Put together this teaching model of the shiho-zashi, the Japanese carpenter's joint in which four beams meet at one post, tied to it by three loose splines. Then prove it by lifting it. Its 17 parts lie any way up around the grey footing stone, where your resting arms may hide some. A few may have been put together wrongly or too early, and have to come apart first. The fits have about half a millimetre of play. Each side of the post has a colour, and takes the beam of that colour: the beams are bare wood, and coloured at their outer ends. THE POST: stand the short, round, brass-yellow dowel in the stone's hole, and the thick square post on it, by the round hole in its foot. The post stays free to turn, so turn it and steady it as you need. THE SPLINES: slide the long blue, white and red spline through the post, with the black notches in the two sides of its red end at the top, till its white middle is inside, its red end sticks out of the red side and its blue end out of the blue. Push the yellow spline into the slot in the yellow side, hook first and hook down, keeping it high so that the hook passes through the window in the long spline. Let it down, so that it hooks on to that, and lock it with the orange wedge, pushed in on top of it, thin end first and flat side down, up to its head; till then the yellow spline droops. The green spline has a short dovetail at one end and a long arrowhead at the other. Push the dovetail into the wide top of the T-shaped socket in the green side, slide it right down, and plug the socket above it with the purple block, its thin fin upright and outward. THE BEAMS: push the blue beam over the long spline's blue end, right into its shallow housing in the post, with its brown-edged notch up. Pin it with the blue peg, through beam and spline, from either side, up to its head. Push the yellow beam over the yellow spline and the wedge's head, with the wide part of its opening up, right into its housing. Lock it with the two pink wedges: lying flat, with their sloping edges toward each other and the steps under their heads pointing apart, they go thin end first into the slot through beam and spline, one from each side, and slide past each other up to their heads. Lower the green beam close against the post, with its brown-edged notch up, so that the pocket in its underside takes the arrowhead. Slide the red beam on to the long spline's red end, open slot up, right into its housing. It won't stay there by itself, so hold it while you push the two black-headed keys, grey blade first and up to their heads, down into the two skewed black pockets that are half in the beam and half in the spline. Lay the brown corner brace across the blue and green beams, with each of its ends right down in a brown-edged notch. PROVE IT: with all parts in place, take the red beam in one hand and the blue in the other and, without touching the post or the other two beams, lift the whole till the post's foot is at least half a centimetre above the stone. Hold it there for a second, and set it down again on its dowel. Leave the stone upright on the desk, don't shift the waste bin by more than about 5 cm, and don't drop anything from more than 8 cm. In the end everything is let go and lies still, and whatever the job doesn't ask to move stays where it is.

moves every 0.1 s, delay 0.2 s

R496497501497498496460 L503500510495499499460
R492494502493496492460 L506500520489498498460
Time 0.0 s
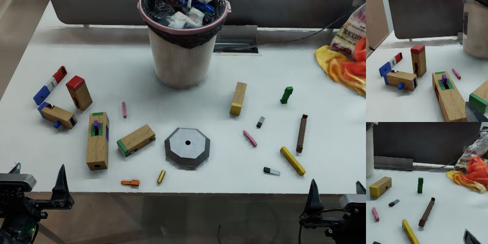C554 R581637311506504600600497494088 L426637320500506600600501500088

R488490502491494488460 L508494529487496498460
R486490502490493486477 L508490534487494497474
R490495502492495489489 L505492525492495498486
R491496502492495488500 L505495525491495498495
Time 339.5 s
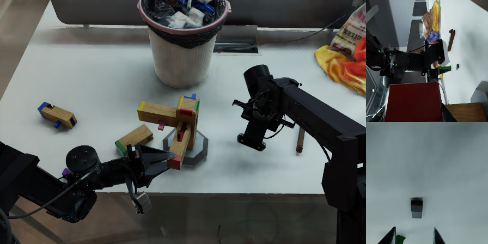C554 R561670375521590538413499550032 L496645329597500525500600501044

R503511503
R503510502
R502507502
R502507502
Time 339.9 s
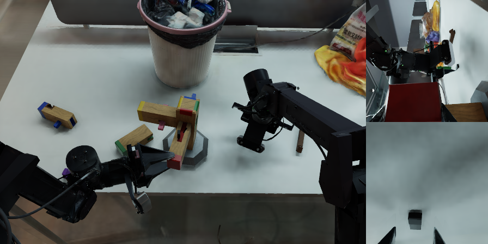C554 R562674376521590538413499550032 L496645329597500525500600501044

R502507502
R503508502
R503505501
R502503500
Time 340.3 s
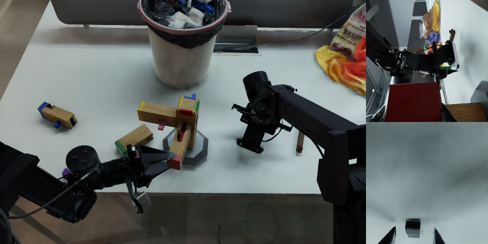C554 R562676377521590539413499550032 L496645329597500525500600501044

hold
hold
R501501499500500500468
R501500500500500500468
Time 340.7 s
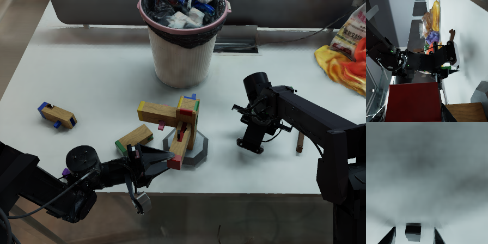C554 R562677377521590539413499550032 L496645329597500525500600501044

R500499500500500500482
R499500500500500500488
R499500500500500500488
R500500500500500500488
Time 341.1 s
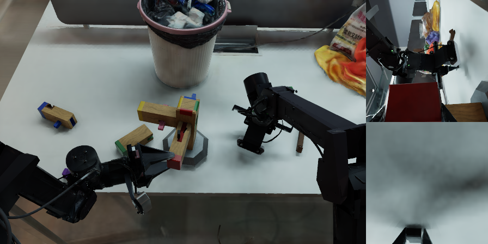C554 R563678377522590539413499550012 L496645329597500525500600501044

R499500500
R499500500
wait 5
R499485497499501501490
R497471494499502503490
R493464483498506509490
R489463474497511513490
R488468466496513516490
R488473462495514516490
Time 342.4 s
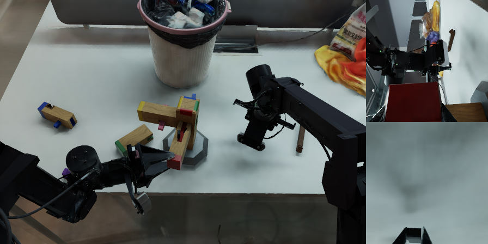C554 R561669374517592536416495554012 L496645329597500525500600501044

R489474461495514517490
R489476461494514517490
R489478462494513517490
R490481463495513516490
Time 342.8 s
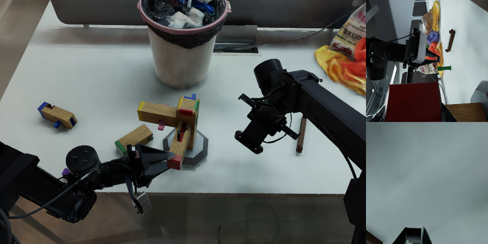C554 R556658361504595530428482567012 L496645329597500525500600501044

R493488474496510511490
R491488475496510512490
R489488471496511514490
R486485467495513517490
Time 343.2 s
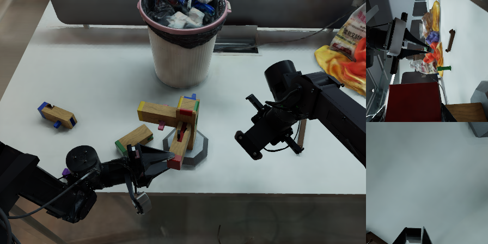C554 R553652349492596525442475577012 L496645329597500525500600501044

R484486470495514517490
R483489474494514518490
R482489476495513518490
R480489482495513518490
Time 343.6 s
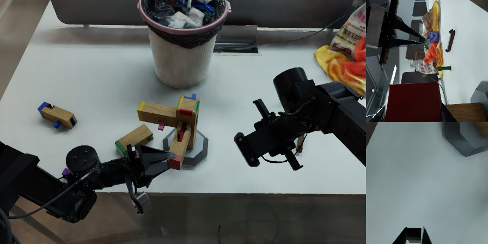C554 R548647339478595523460469586012 L496645329597500525500600501044

R478489486496513518490
R476490492495513519490
R476489495495513519490
R474487500495513519490
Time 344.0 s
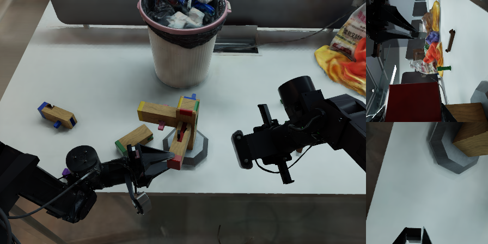C554 R541644332463590523481468593012 L496645328597500525500600501044

R473486502496513519490
R471485506496513519490
R470484509495513519490
R468482513495513519490
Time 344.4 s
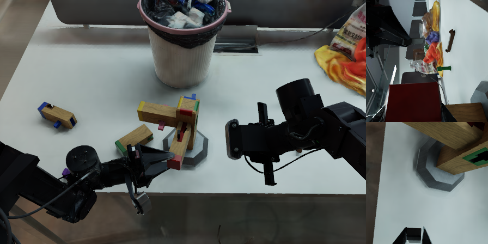C554 R532640332449582526503471596012 L496645328597500525500600501044

R467483515495513519490
R465482517495513519490
R464479518495512520490
R466479516496512519490
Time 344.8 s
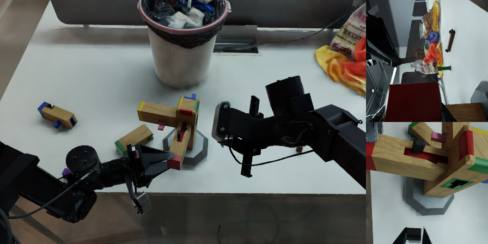C554 R522635337438572532524479595012 L496645328597500525500600501044

R470480514496510517490
R476483511497508514490
R481487509498507511490
R483487507499506510490
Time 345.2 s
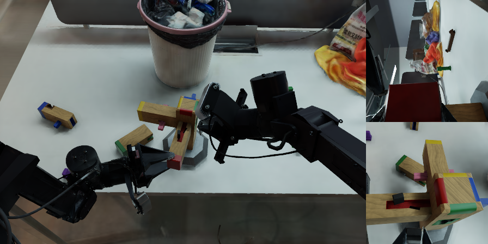C554 R510630342429560538540490591012 L496645328597500525500600501044

R486489506499506508490
R490492505499505507490
R493494504500503505490
R496499503500502503490
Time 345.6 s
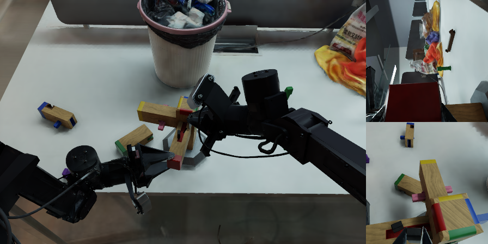C554 R505627344426554541547497588012 L496645328597500525500600501044

R497503503
R498506502501501502490
R498506502501501502490
R497502502502501502490
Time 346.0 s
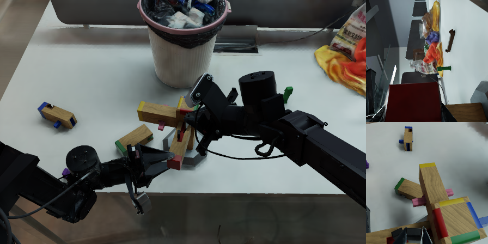C554 R504628345426552542549499587012 L496645328597500525500600501044

R498498503502501502490
R498497503
R499497502
R499498502
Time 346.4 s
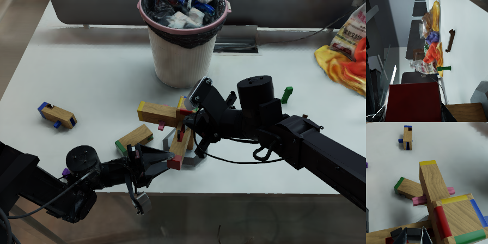C554 R503629345426552543550500587012 L496645328597500525500600501044

R499498502
R499498502
hold
hold
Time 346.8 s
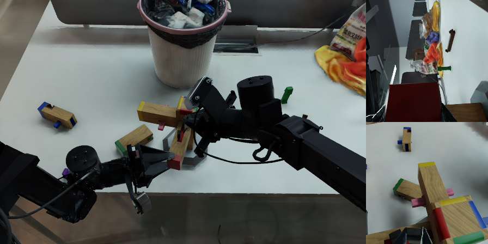C554 R503629345426551543550499587012 L496645328597500525500600501044

hold
hold
R500503500501498500490
R500506500502497499490
R500505500501497499490
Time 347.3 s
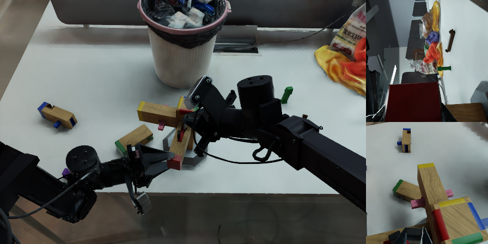C554 R503629345425550544550499587012 L496645328597500525500600501044

hold
hold
R500498499
R500498499
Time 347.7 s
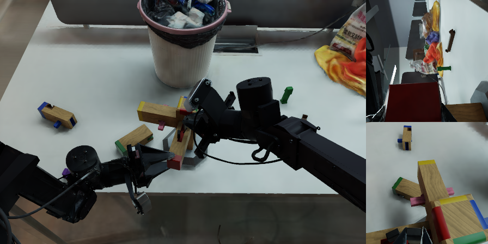C554 R503631345425551543549498587012 L496645328597500525500600501044

hold
hold
hold
hold
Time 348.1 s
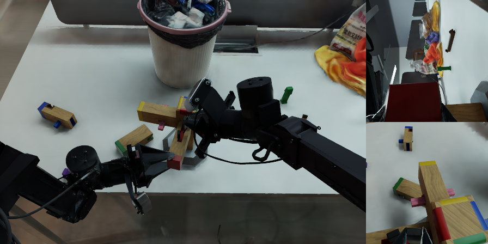C554 R503631345425551542548498588012 L496645328597500525500600501044

R500501500
R500503500
R500504500
R500505500
R500505500
R500505501
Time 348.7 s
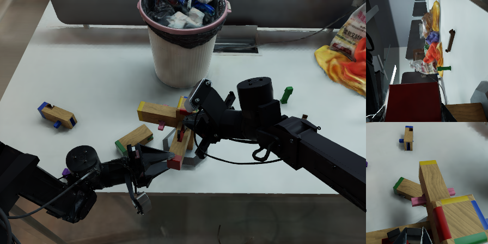C554 R503631345425551542548498588012 L496645328597500525500600501044

R500506501
R500506501
R500505500
R500504500
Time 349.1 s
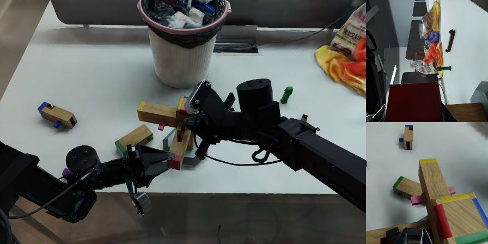C554 R503632345425551542548498588012 L496645328597500525500600501044

R500503500
R500503500
R500502500
hold
